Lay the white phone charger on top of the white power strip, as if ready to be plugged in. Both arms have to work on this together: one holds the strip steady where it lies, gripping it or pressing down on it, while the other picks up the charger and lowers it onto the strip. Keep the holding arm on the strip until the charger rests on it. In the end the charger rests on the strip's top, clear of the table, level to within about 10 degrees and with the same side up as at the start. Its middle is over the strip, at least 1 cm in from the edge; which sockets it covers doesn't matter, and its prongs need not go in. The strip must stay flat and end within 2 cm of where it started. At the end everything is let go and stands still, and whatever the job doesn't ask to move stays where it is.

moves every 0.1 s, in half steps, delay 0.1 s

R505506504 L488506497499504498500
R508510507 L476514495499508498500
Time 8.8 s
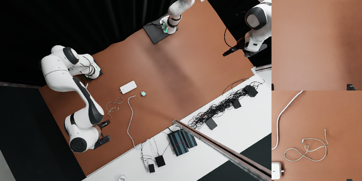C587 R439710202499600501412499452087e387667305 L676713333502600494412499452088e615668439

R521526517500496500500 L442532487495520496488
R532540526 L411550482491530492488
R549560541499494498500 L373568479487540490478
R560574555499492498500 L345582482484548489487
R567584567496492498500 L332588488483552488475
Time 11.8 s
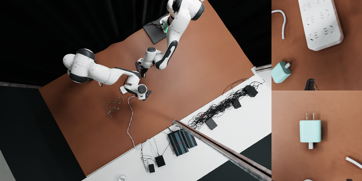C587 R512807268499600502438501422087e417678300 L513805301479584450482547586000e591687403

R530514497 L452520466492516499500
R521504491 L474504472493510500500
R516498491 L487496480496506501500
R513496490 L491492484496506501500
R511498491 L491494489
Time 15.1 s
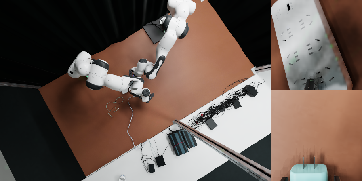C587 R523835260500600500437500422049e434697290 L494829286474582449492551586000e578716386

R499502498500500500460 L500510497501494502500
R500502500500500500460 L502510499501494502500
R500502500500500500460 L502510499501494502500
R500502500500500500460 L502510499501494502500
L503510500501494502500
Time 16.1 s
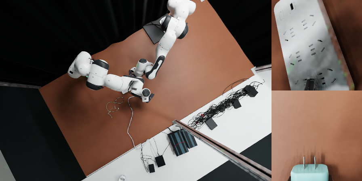C587 R523835260500600500437500422043e434697290 L494829286474582448489551585000e578716386

L504510502
L504510502
R500488500 L504510502
R500476500 L504510502
R494442499 L504510502
R490408500 L504510502
R443396498501510502490 L504510502
R395394497502520503490 L504510502
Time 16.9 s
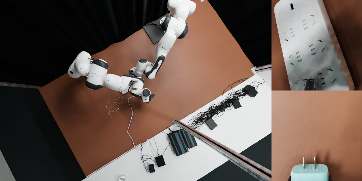C587 R524831259501600499437500422043e432694291 L494829286474582448489551585000e578716386

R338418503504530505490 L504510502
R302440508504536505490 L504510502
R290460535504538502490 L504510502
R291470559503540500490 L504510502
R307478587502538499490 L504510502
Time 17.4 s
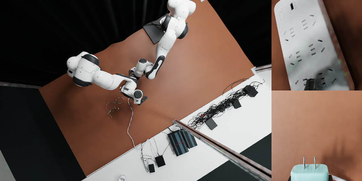C587 R501822256499600500424499435043e419681295 L494829286474582448489551585000e578716386

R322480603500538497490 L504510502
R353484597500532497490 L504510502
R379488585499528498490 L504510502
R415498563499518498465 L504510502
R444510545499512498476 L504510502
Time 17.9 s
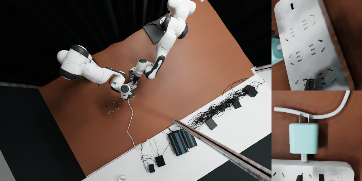C587 R475823270499600500413499451020e406672305 L494829286474581448489551585000e578716386

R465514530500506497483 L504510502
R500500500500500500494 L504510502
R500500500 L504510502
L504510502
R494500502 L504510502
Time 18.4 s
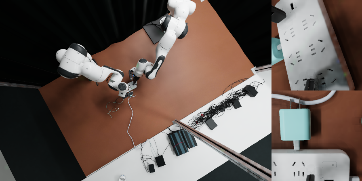C587 R472824272500600500411500454000e405671306 L494829286474581448489551585000e578716386

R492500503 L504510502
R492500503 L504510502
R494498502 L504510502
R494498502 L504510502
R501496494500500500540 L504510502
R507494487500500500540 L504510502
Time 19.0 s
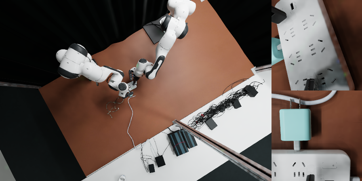C587 R472825272500600500412499453001e405671306 L494829286474581448489551585000e578716386

R521488474500500500540 L504510502
R532484463501500502540 L504510502
R539484455501500502540 L504510502
R541486451502498503540 L504510502
R541490448502498503540 L504510502
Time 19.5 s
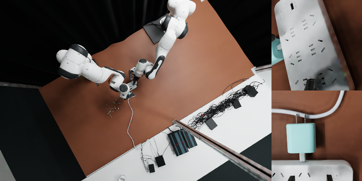C587 R476822268501600499411500454048e406671305 L494829286474581448489551585000e578716386

R541494448502498503535 L504510502
R533518454502496503517 L504510502
R526540465502496503507 L504510502
R515564476502496503489 L504510502
R509580486502498503493 L504510502
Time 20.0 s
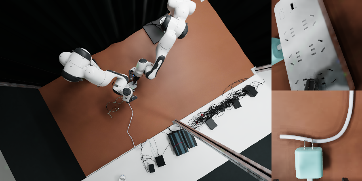C587 R483824261500600500411500454078e411675300 L494829286474581448489551585000e578716386

R509572488501498502491 L504510502
R510562490 L504510502
R513538490 L504510502
R514518492 L504510502
R514506492498500497494 L504510502
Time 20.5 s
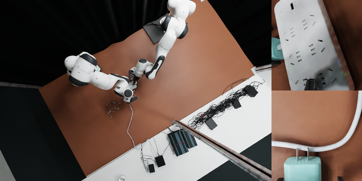C587 R482835260498600501412499453068e417680294 L494829286474581448489551585000e578716386

R512500493498500497494 L504510502
R511500494498500497460 L504510502
R506500495498500497460 L504510502
R503502498499500498460 L504510502
R500502500500500500460 L504510502
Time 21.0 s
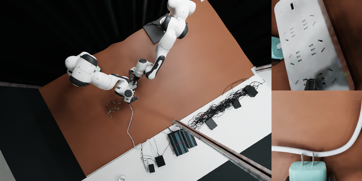C587 R484834259499600500412500453046e418681294 L494829286474581448489551585000e578716386

R498504501500500500460 L504510502
R498504501500500500460 L504510502
R498504501500500500460 L504510502
L504510502
L504510502
L504510502
L504510502
L504510502
L504510502
L504510502
L504510502
R498490501 L504510502
R498476501 L504510502
R497440502 L504510502
R495404504 L504510502
R467396533 L504510502
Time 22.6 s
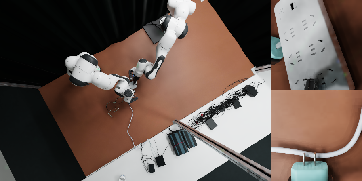C587 R484833259500600499412500453043e417680295 L494829286474581448489551585000e578716386

R437398566 L504510502
R409424592 L504510502
R395448603 L504510502
R409474585 L504510502
R432490562 L504510502
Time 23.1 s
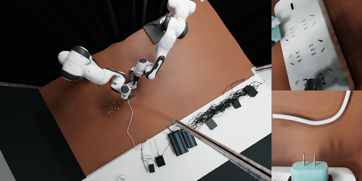C587 R476824269499600500412499452043e408672303 L494829286474581448489551585000e578716386

R461500538 L504510502
R479504521 L504510502
R491502512 L504510502
R498502507 L504510502
R501502504 L504510502
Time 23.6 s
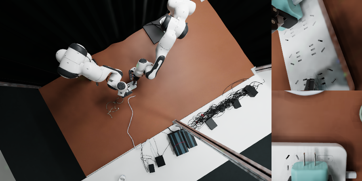C587 R469826274499600500412499452043e405671306 L494829286474581448489551585000e578716386

R501504504 L504510502
R500504503 L504510502
R500504503 L504510502
R500504503 L504510502
R500504503 L504510502
R500504503 L504510502
R500504503 L504510502
R498504504 L504510502
R498504504 L504510502
R498504504 L504510502
R498504504 L504510502
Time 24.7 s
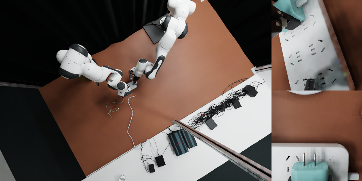C587 R469828275500600500412500453043e406671305 L494829286474581448489551585000e578716386

R498504504 L504510502
R498504504 L504510502
R498504504 L504510502
R498504504 L504510502
R498504504 L504510502
R498504504501502502526 L504510502
R498502504501502502526 L504510502
R498492504501500502526 L505498504
R498478501500500500518 L505486504
R503438498499500498510 L514454509502500499518
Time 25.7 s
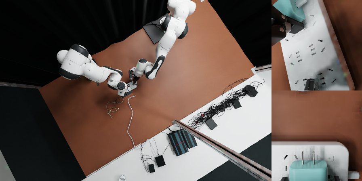C587 R468829275499600500412499453064e406671305 L494829286474581448489551585000e578716387

R503404498 L524420512502500499518
R500374500500500500515 L539392521502500499540
R495356504501500502514 L556376533503500498540
R492370506501498502515 L560390542504500495540
R490394507503496500505 L558412546505502494540
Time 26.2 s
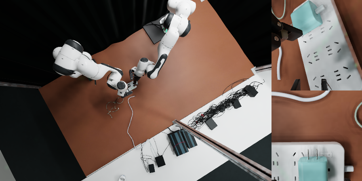C587 R470817274500600499411499455083e399668311 L496818284473580447487552584034e581710388

R487430510 L544444547507502492540
R487456513504496502500 L530466543507502492540
R485474514505498504500 L524480537505502494533
R487480515505498504500 L519484531505502494524
R487480515505498504500 L516482528504502495515
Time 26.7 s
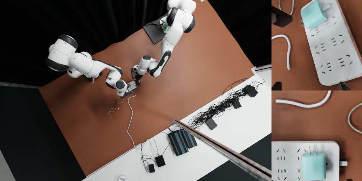C587 R470808273501600498411499454088e392666317 L500812287473581447488552585078e585703391

R488480514507498502500 L515478523504502495506
R490480510 L516478521504500495500
R494482505 L515484516
R496488501 L510492513
R497494500 L503500508
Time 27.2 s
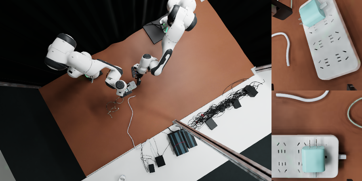C587 R469805275500600501411500454088e390665318 L502809290475582449489550586089e587699393

L500506503
R498504497 L498506497
R498506497 L496504495
R499506498 L495502494
R502504499 L495502494
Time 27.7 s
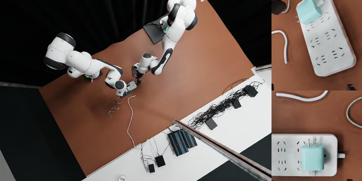C587 R469805275499600501411500454088e389665319 L503809291475583449490550586089e587698394

R503504500 L495502494
R504502499 L495502494
R504502499 L495502494
R503502498 L495502494
R503502498 L495502494
R503502498 L495502494
R503502498 L495502494
R503502498 L496500495
R503502498 L496500498
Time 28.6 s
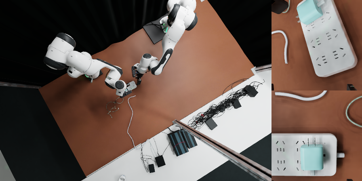C587 R468805275499600501411500454088e389665319 L503809290475582449489550586089e587699393

R504500499
R504500499
R506500498
R504500499
hold
hold
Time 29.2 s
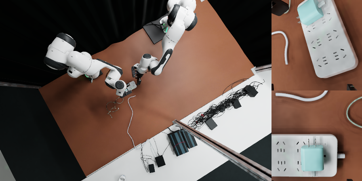C587 R469806275499600501411500454088e389665319 L502809290475582449489550586089e587699393

done
